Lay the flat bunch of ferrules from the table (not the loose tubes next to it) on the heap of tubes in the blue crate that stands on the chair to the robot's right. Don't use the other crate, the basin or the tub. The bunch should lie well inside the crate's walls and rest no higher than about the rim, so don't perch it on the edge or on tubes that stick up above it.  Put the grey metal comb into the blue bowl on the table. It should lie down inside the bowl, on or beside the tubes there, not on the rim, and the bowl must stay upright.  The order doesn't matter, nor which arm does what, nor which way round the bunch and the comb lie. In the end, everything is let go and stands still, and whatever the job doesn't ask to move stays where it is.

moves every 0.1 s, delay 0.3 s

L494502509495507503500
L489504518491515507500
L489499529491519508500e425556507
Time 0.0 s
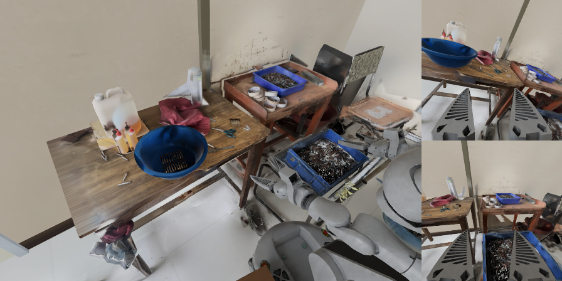C542 R672669438461538584591501541119e720614284 L554668390464537586582469548118e629618247

L489497532491519508500e413553515
L488498531490520510500
L487499530490520510500
L486500529489519509500
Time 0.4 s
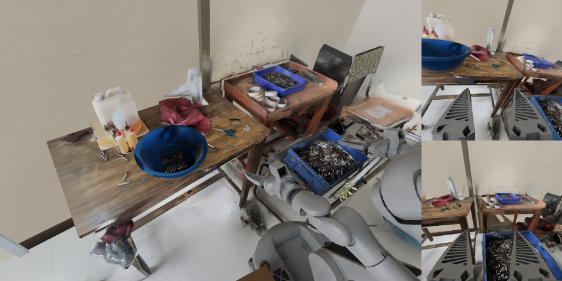C542 R672669438461538584591501541119e720614284 L549671396478548585593484533118e609632250

L485500528489519509500
L483500527489519510500e407478532
L482501525489519510500e413461531
L480502523489519511500
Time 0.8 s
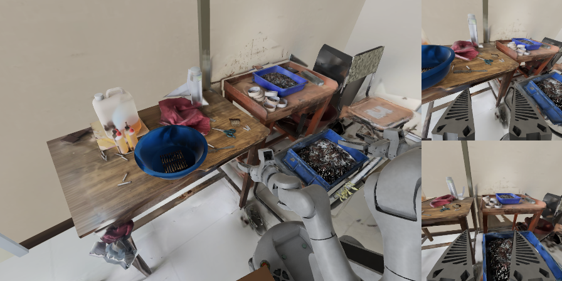C542 R672669438461538584591501541119e720614284 L544674408497560580600499505118e570637263

L483503524488519510500
L482503524488519510492
L479500525489519511492
L478499525490518511489
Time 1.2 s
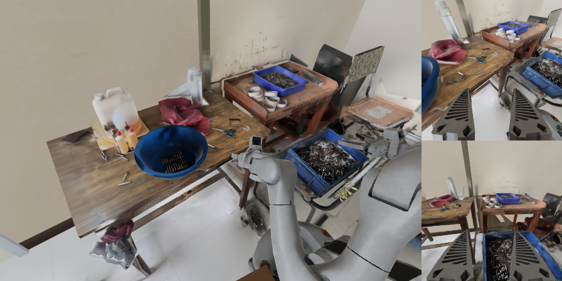C542 R672669438461538584591501541119e720614284 L540677415507571570598508481118e544624276

L475497525490518511493e470434551
L473493527491518511489e477450555
L468485531492517512494
L471482536493518511491e487491560
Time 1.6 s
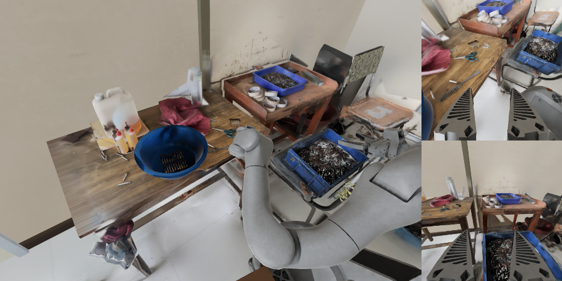C542 R672669438461538584591501541119e720614284 L536684422517585549586512450102e527603297

L473482540492520511494e491495565
L478483542492521510489e495493569
L480483542492521510493e500486567
L482486539493519509490
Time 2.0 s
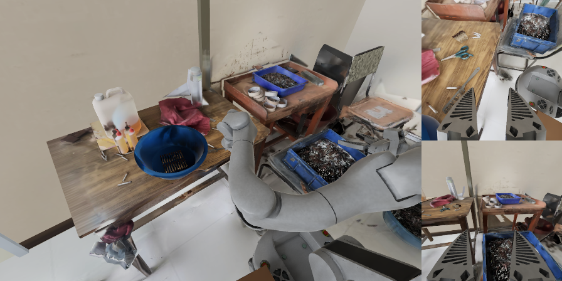C542 R672669438461538584591501541119e720614284 L527687429515594531569512429089e523595319

L484490535492518508494
L481489535492518509493
L481485539493519509500
L485488537493518508500
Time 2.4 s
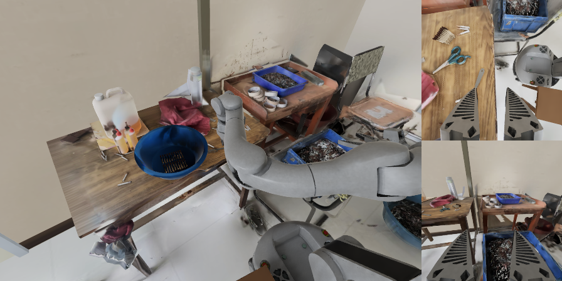C542 R672669438461538584591501541119e720614284 L522691437511598513549506413078e525589342

L488492534493518508500
L495491524497511505500
L501491516500505503500
L501496505
